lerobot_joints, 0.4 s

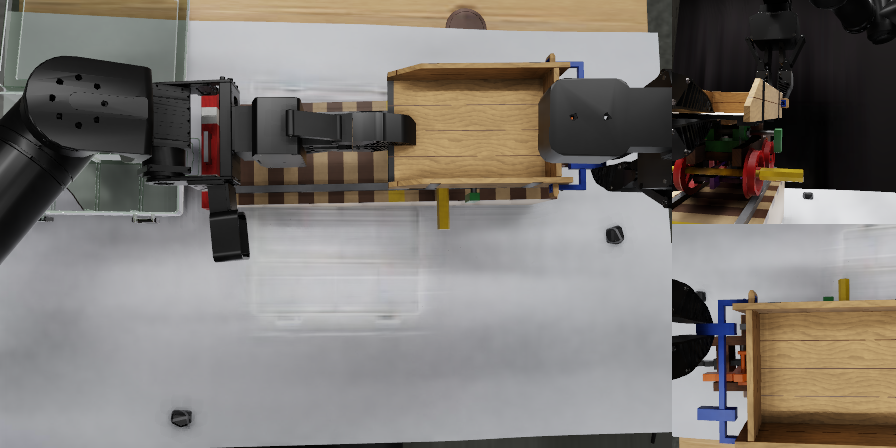R joints -91 -70 92 -132 9 63 92, 384 -303 191, 0 -8 -100, 100 -1 0, 9. L joints -47 20 -60 -59 -66 -53 34, 421 -120 143, 0 -99 12, 1 -12 -99, 4. Camera 295 -1 699, 7 -10 -99, -1 -100 9
{"right_j1.pos": -90.6, "right_j2.pos": -70.3, "right_j3.pos": 92.5, "right_j4.pos": -132.4, "right_j5.pos": 8.5, "right_j6.pos": 62.5, "right_j7.pos": 92.0, "right_grip.pos": 9, "left_j1.pos": -46.8, "left_j2.pos": 20.2, "left_j3.pos": -60.1, "left_j4.pos": -59.3, "left_j5.pos": -65.8, "left_j6.pos": -53.5, "left_j7.pos": 33.9, "left_grip.pos": 4}

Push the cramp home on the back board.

{"right_j1.pos": -93.0, "right_j2.pos": -69.9, "right_j3.pos": 94.8, "right_j4.pos": -132.5, "right_j5.pos": 7.4, "right_j6.pos": 62.7, "right_j7.pos": 91.2, "right_grip.pos": 0, "left_j1.pos": -46.8, "left_j2.pos": 20.2, "left_j3.pos": -60.1, "left_j4.pos": -59.3, "left_j5.pos": -65.8, "left_j6.pos": -53.5, "left_j7.pos": 33.9, "left_grip.pos": 0}
